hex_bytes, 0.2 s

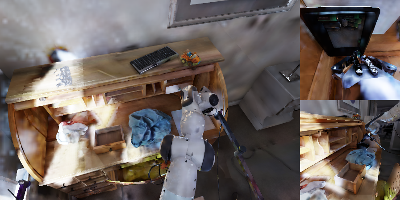R 297 1044 784, -20 78 60, -96 -4 -27, 9. Camera 1334, 0 80 60, 100 -1 0

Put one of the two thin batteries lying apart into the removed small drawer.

81D96E7807A685D83CFFF
